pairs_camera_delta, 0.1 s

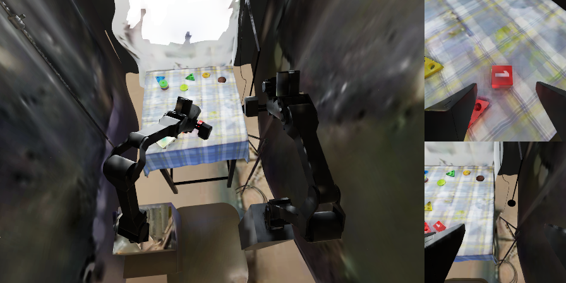R 190 -139 744, -7 -33 94, 99 -10 4, 86. L -67 -79 972, 35 -10 93, 85 45 -27, 65. Camera 872, -1 -49 -87

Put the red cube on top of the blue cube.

R: position x=+0 y=+0 z=+0 | L: position x=+2 y=+0 z=+4 rotation rx=+0.1 ry=+0.0 rz=+0.1 grip=-5
